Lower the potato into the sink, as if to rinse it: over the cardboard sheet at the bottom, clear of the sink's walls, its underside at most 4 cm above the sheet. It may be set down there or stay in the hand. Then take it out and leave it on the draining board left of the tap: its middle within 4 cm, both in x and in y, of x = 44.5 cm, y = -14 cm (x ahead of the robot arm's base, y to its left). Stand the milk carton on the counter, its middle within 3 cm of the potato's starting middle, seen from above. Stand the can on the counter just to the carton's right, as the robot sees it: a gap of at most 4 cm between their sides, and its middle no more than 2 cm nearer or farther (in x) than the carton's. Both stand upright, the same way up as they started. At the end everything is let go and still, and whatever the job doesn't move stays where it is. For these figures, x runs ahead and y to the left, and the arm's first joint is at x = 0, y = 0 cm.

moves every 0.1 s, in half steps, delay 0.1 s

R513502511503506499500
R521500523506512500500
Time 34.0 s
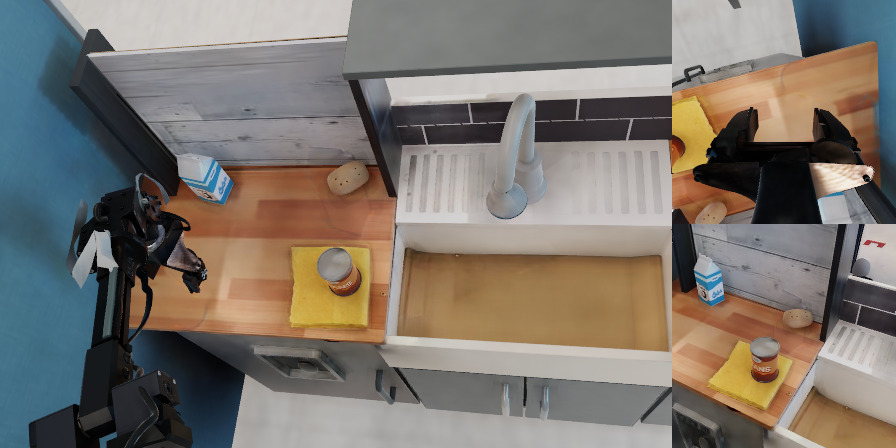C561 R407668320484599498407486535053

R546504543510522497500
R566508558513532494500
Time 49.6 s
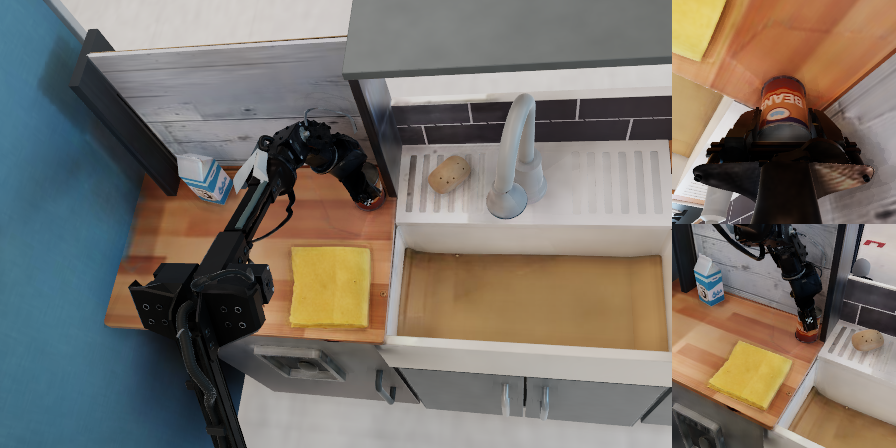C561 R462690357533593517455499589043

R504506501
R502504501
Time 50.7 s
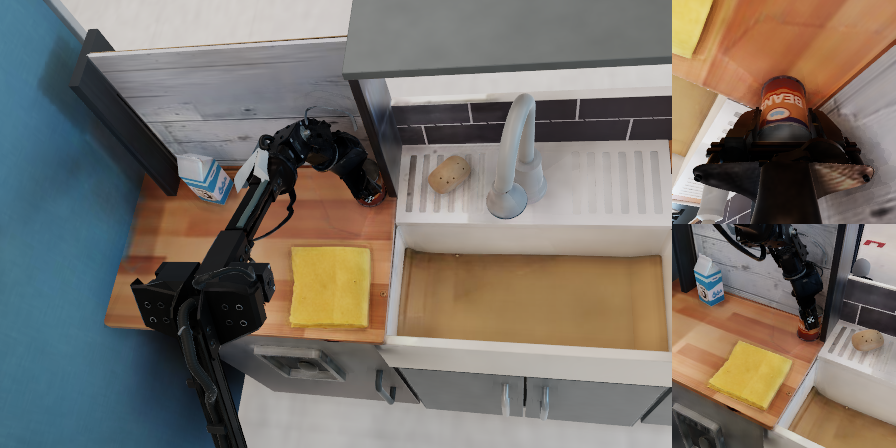C561 R462690358533593518455498589043

R500500500500500500511
R500500500500500500509
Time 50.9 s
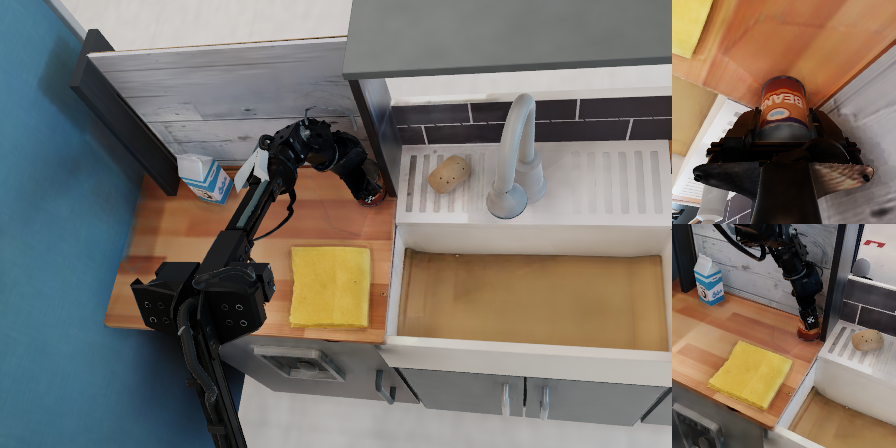C561 R462691358533593517455499589051

R501494503
R501492503
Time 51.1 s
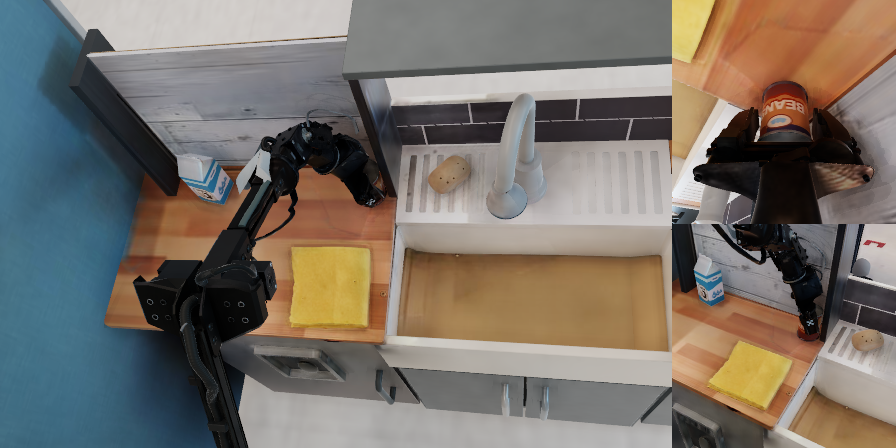C561 R462691358533593517455500589052

R500494500
hold
R497478501
R496462499
R491444495
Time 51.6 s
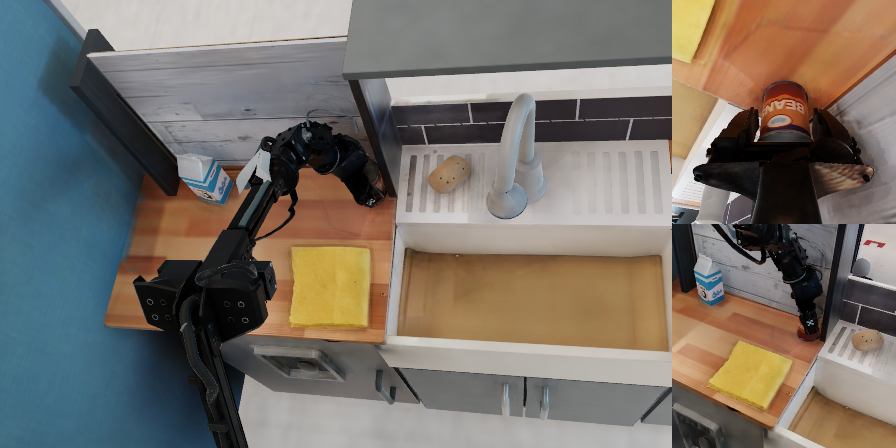C561 R462690357533593517455500589052

R488432491498498499500
R458432497499486502500
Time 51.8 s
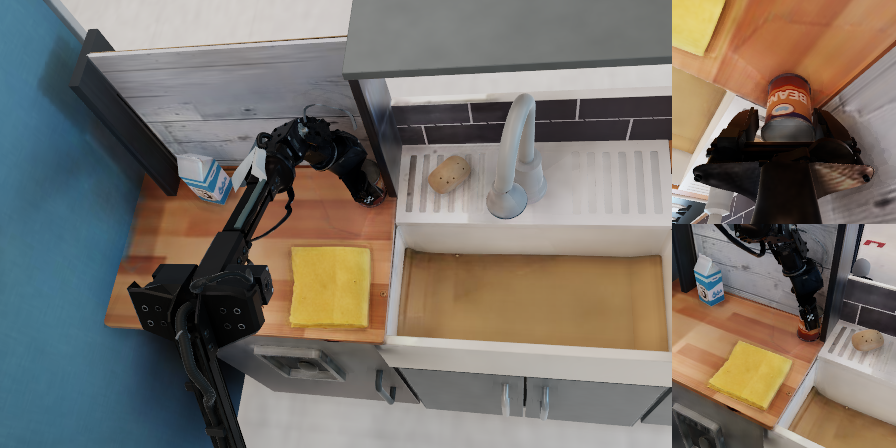C561 R463685356534593515456501590052

R427436503500474504500
R388448508498458506500
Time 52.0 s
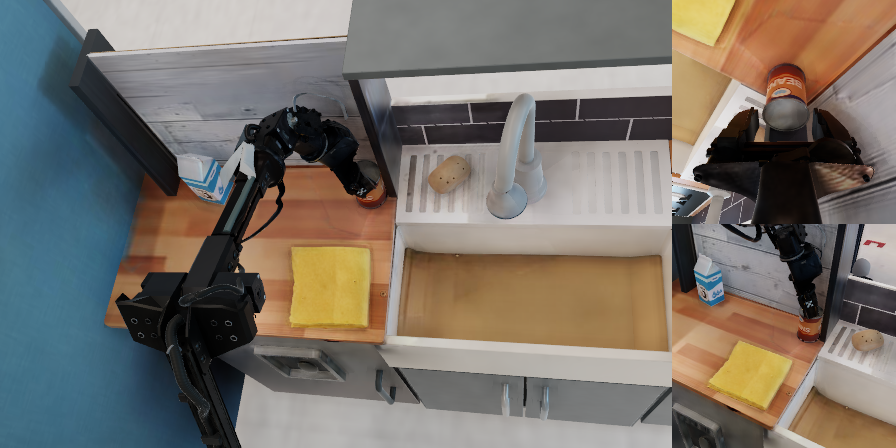C561 R459680356533593517452501587052

R366456510496450505500
R355458512496446505500
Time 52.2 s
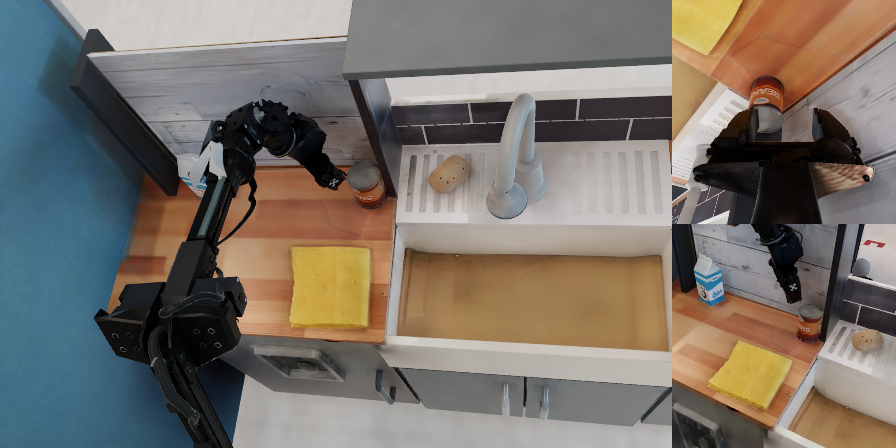C561 R446675358527594522436501577052

R351462511493444506500
R355464512493444506500
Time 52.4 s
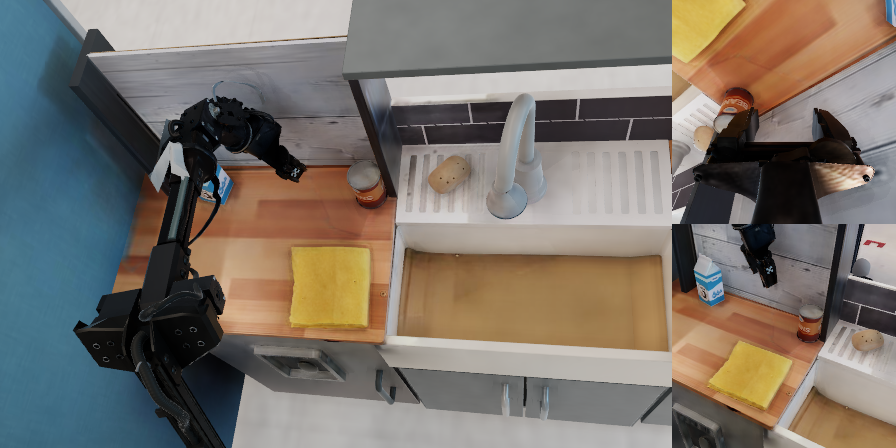C561 R432670360521594525423500563052

R357468513494446504500
R375484516495454502500
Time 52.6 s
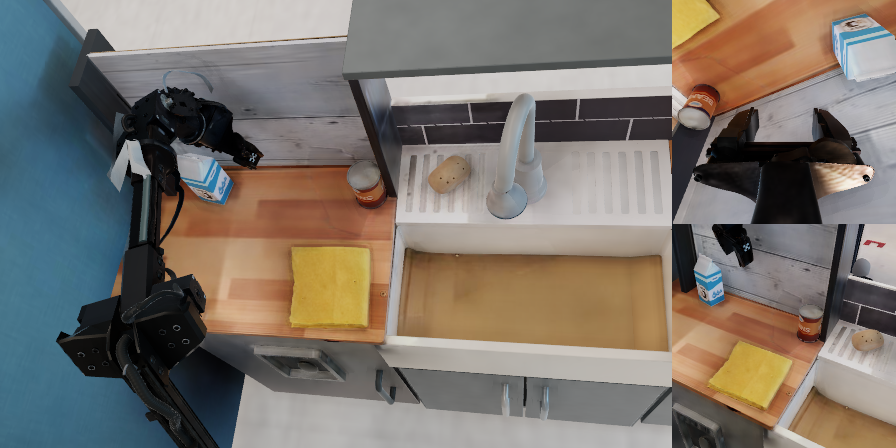C561 R419664362514594530412498548052

R393508514491462501500
R430528510491476501500
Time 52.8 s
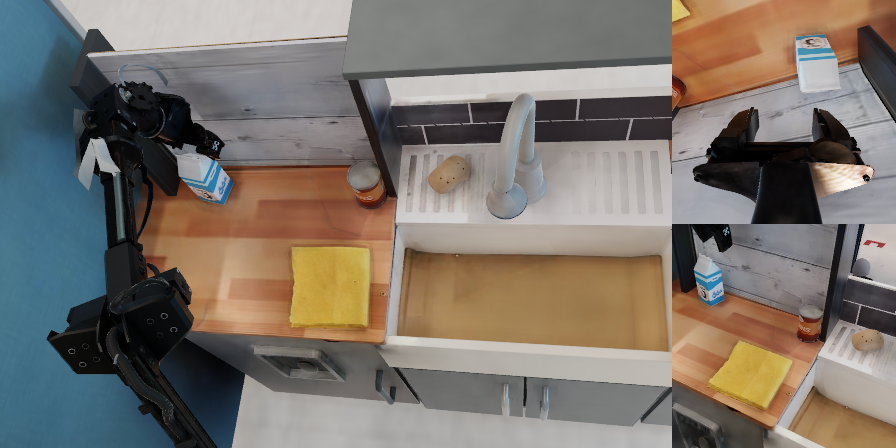C561 R408664364510595530407499536052

R460536511494488500500
R483526505496494500500
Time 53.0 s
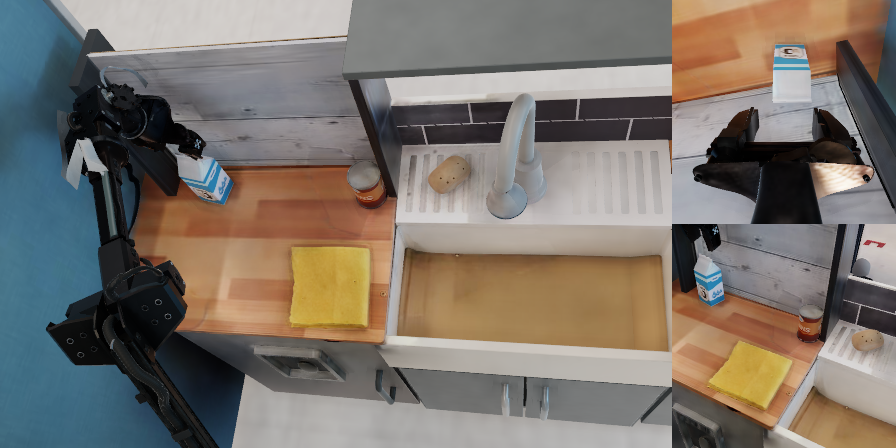C561 R404667365509595529406499533052

R494512500
R495502496
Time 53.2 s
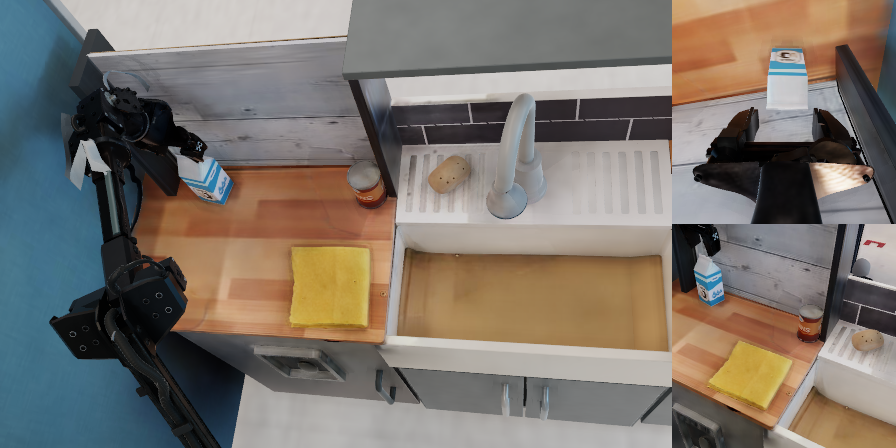C561 R404669366509596528405500532052

R495502496
R495500496
R495500496
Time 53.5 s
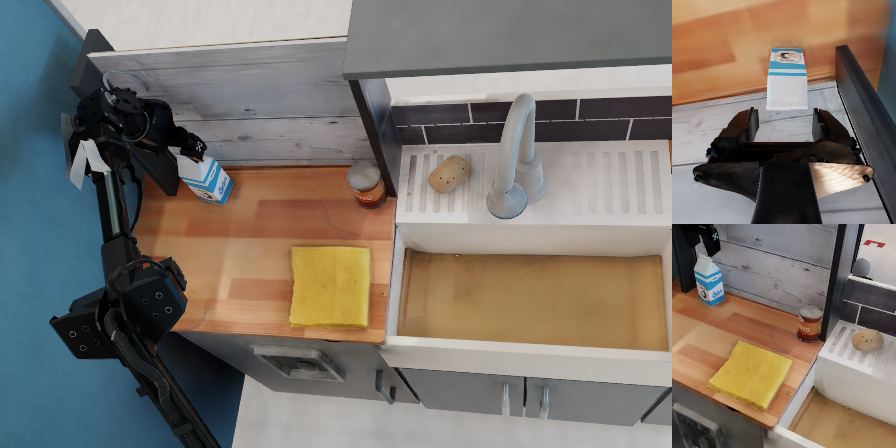C561 R404669366509596528405500532052

R496500499
hold
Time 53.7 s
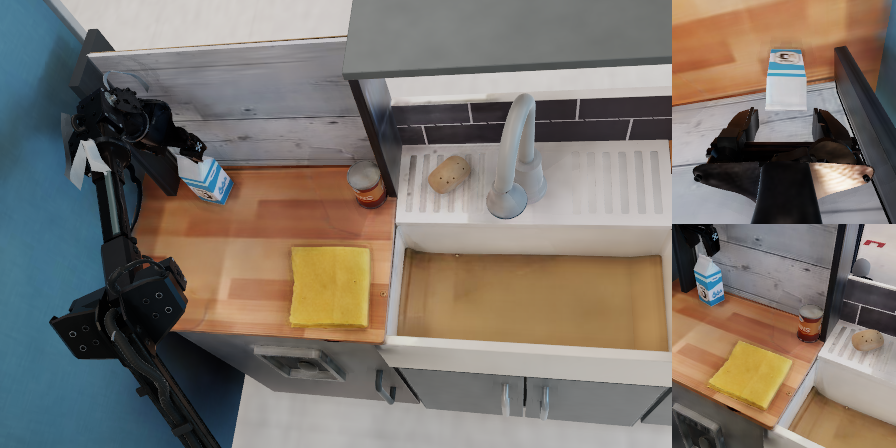C561 R404669366509596528405499532052

hold
hold
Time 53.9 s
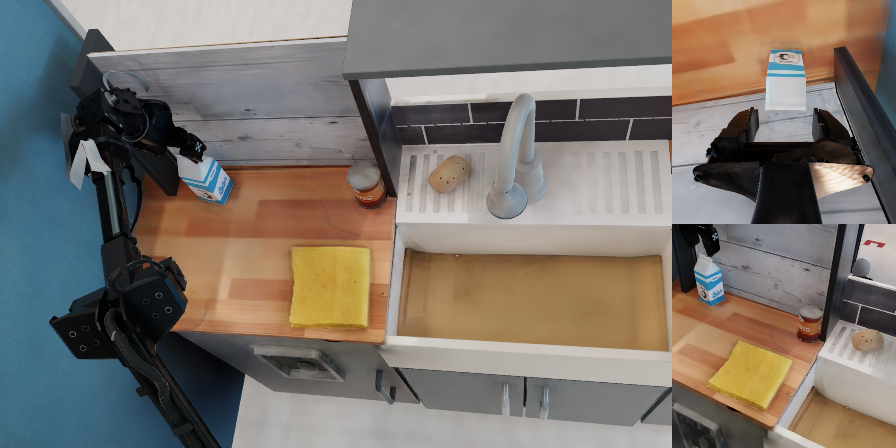C561 R404669366509596528405499531052

R501518496
R504534495
R508552496
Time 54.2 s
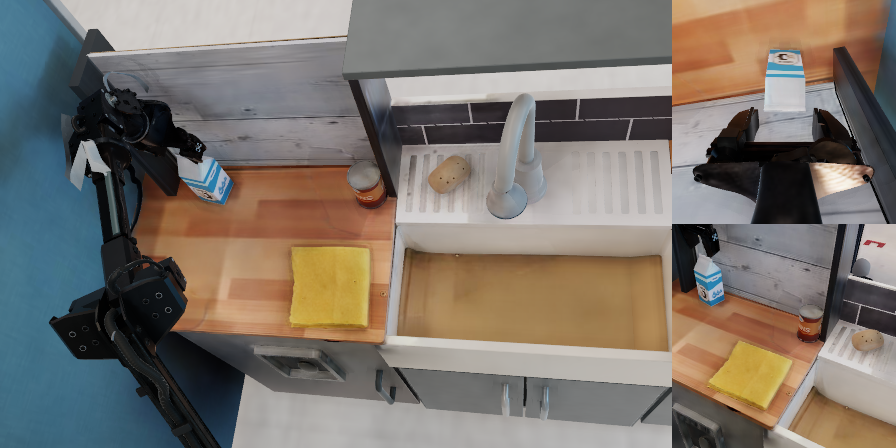C561 R404671365508596528405499531052

R511562500
R510552502
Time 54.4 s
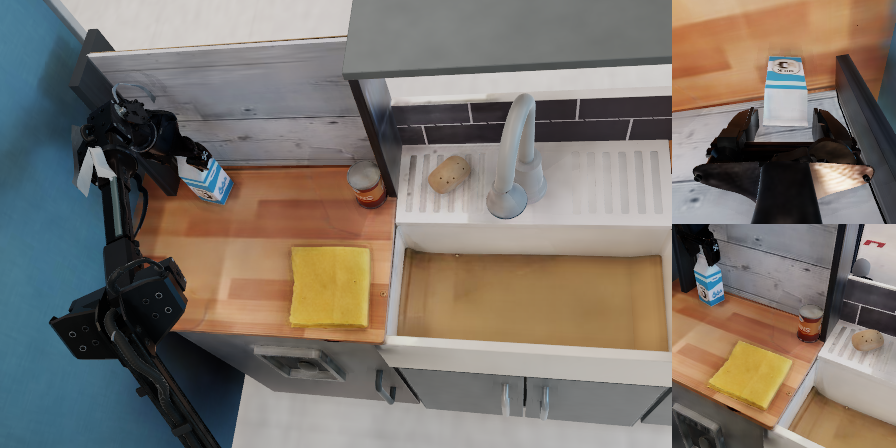C561 R403676365507595529404498529052

R512544502
R509524503499502497471
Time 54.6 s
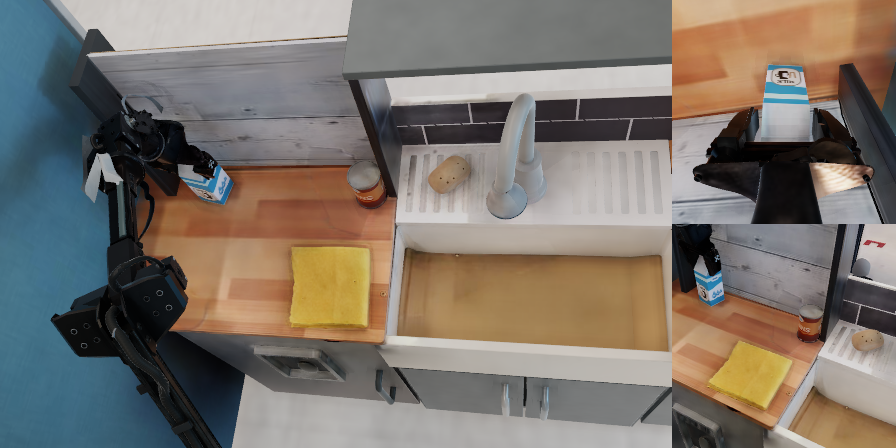C561 R403680365507596528404499528052

R508510501499502497471
R506506502500502500482
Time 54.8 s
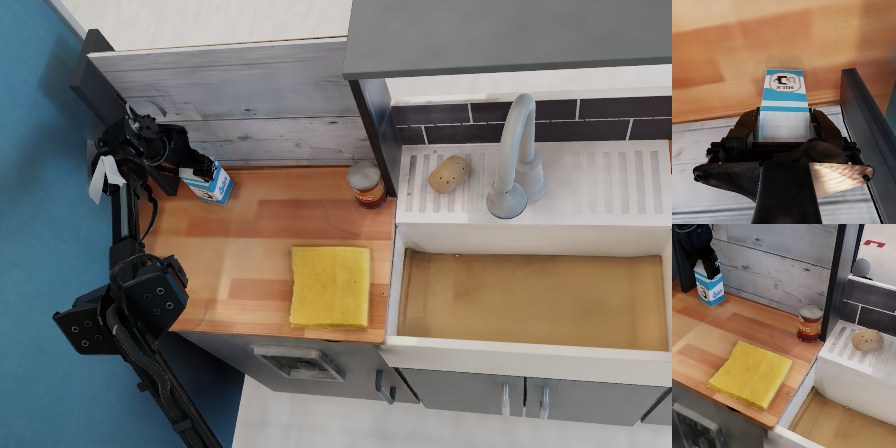C561 R403681365507596528404499528040

R506504502500502500484
R506502502501502498485
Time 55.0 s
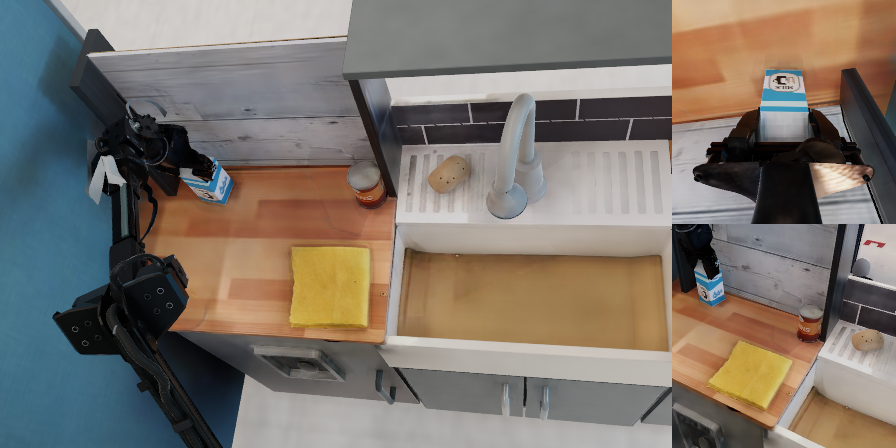C561 R403681365507596528404499529039

R506502502501502498485
R504504501
R504504501
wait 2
R499484497
R500466496
R511452493
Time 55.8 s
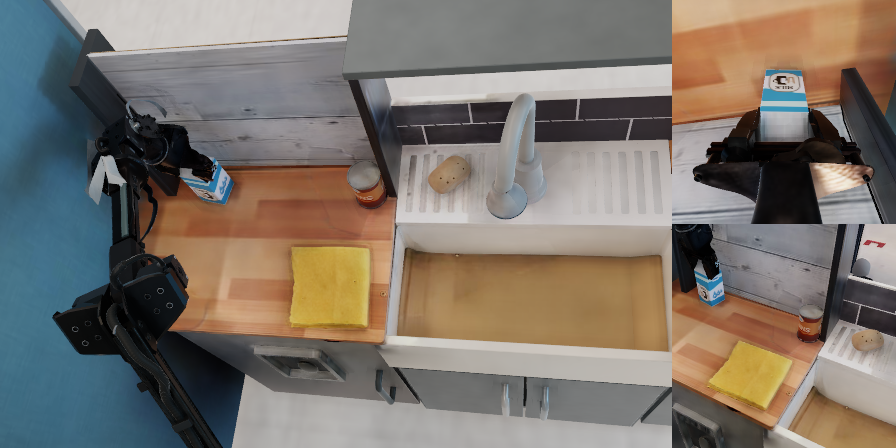C561 R403681365507596527404499529039

R524442487
R555450489500498500490
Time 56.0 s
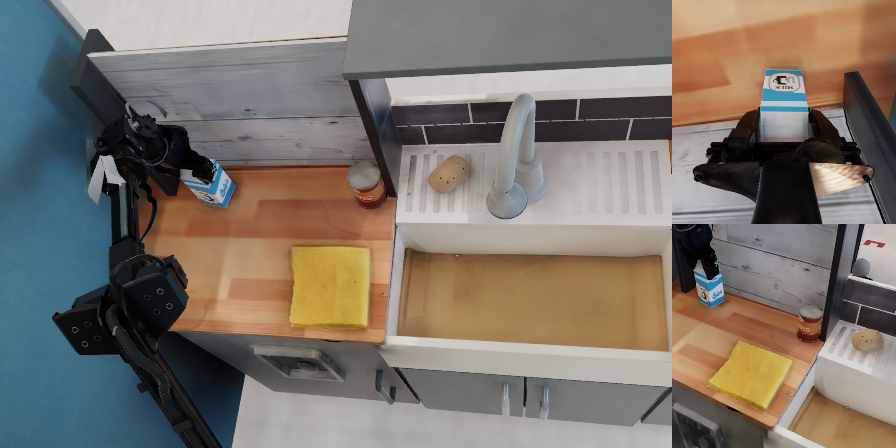C561 R404678363508596526404500529039

R587458490
R622476488501500503490
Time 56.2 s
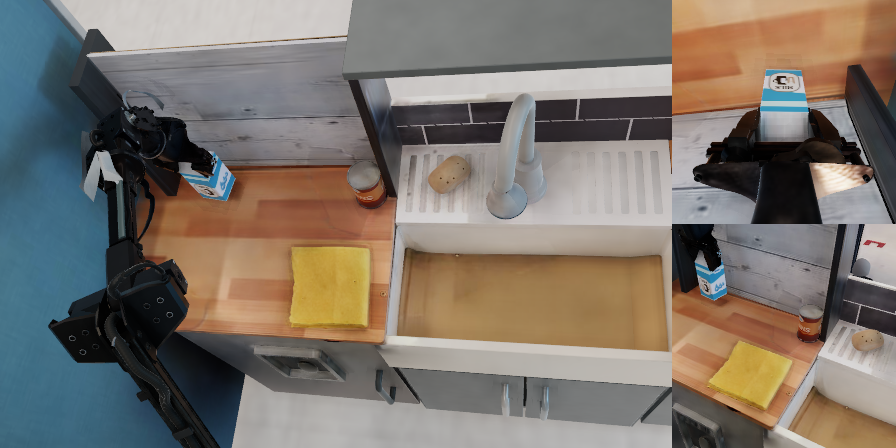C561 R411675362509596525404502527039

R641484488503500503490
R645486488503500503490
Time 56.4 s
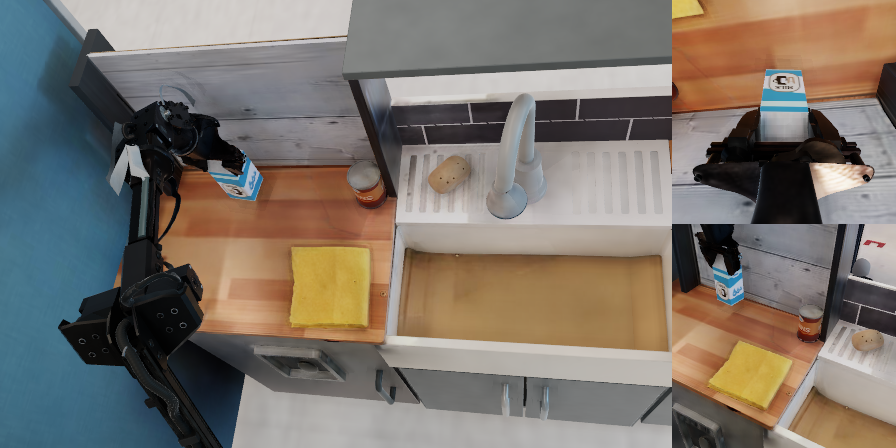C561 R424674361508597525403501524039

R641488488504500501490
R614504491
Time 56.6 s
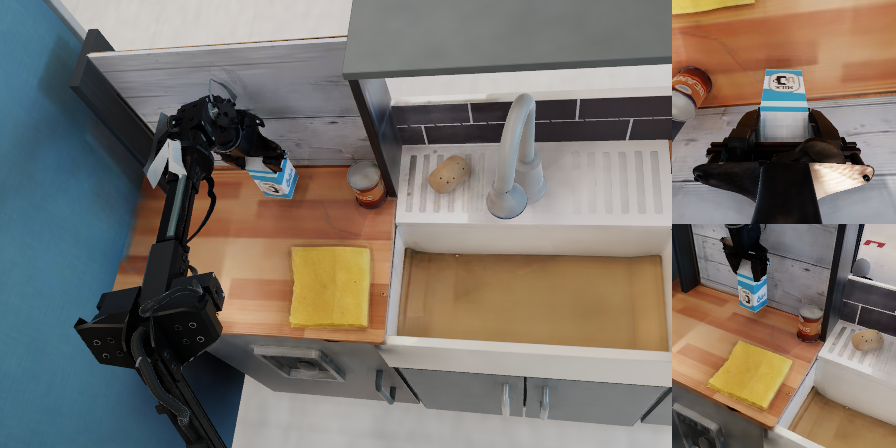C561 R437674360507597525403501522039

R588520492
R550532497
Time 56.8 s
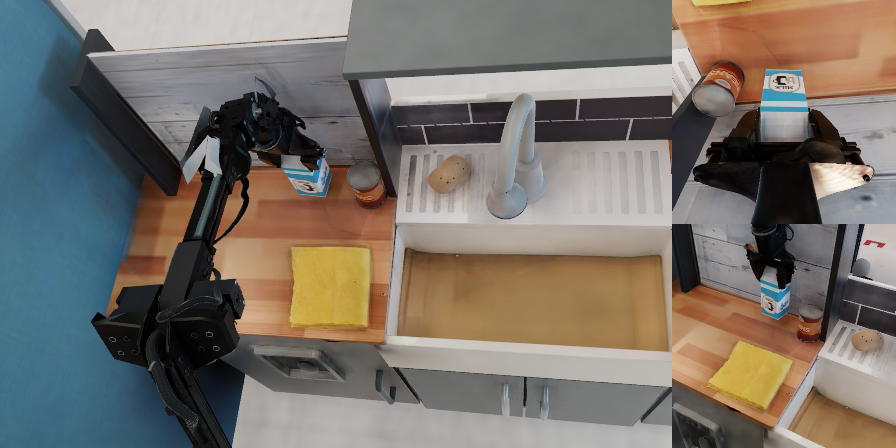C561 R446676359507596526403501524039

R523540500
R508534501
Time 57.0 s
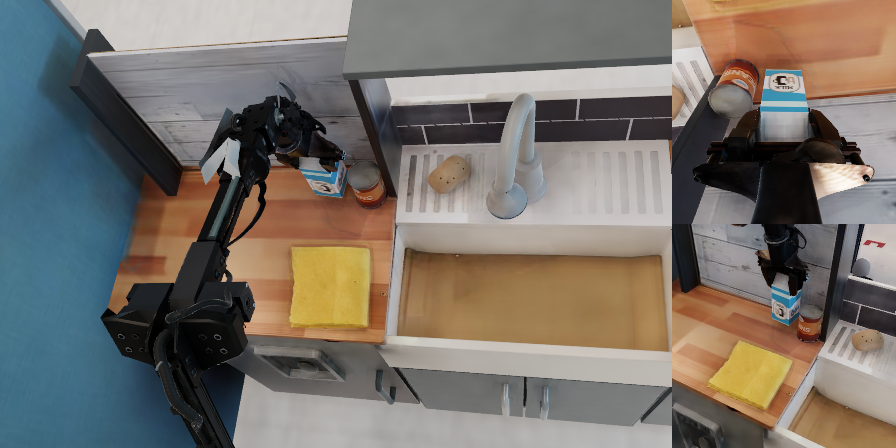C561 R448677360508596528403500525039

R503530499
R502514501
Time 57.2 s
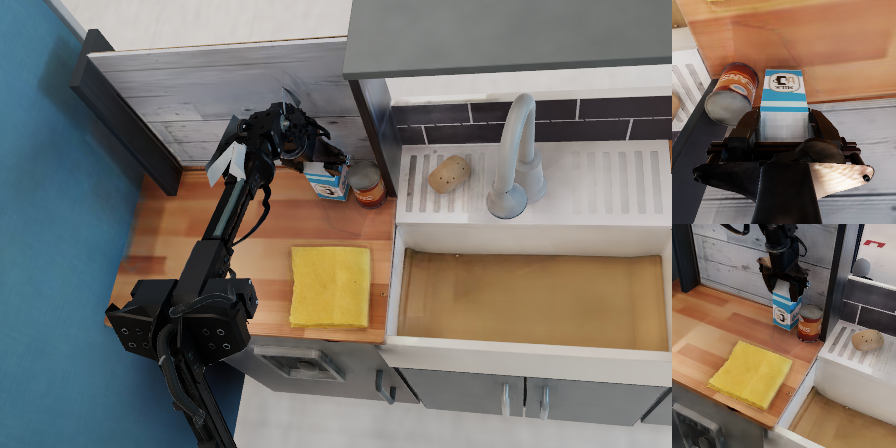C561 R449681360507596528403500524039

hold
hold
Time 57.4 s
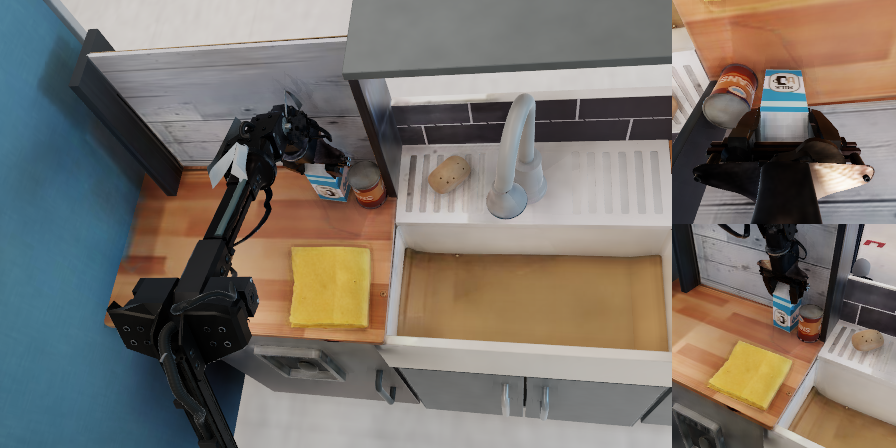C561 R449681360507596528403500524039

hold
R503502499499498502515
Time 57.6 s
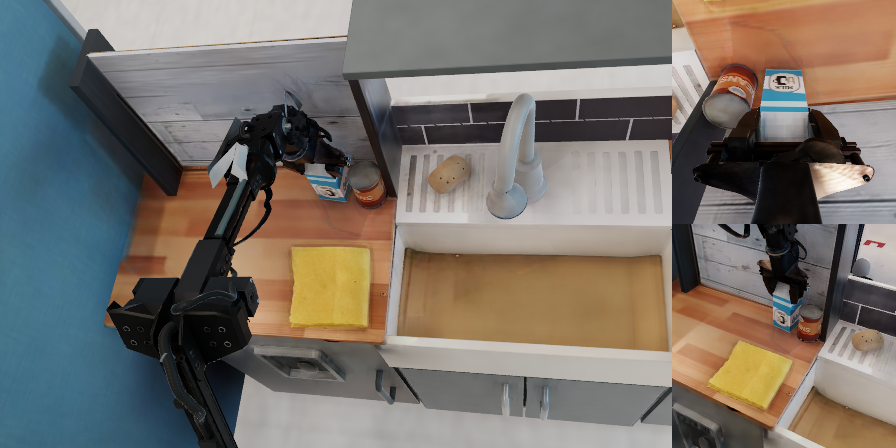C561 R449681360507596528403500524039

R501500498499498502515
R501502498500500500512
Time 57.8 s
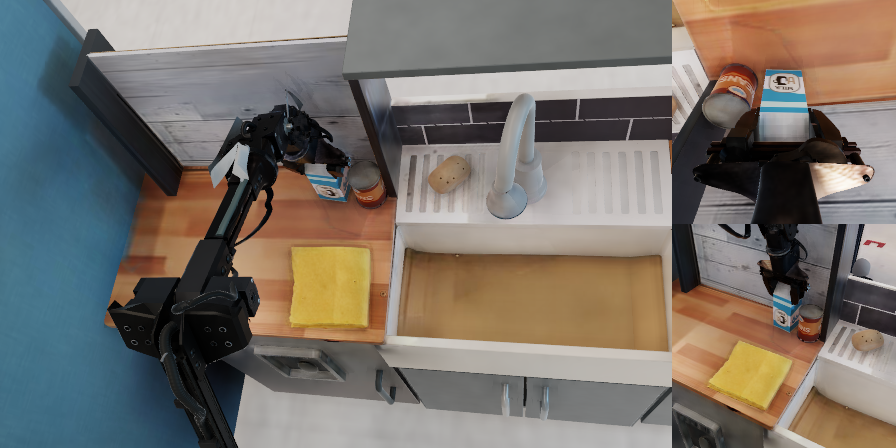C561 R449682360506596528403500524051

hold
R499496502
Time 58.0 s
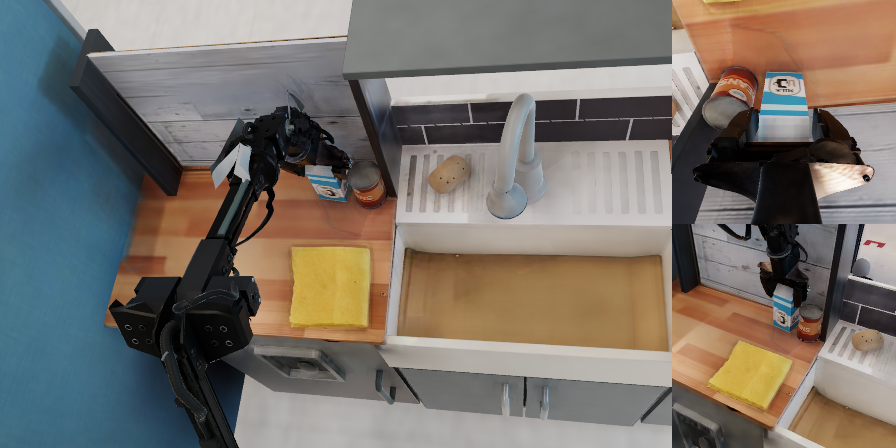C561 R449682360506596528403500524052

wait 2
R498480495
R493460489
R491440479
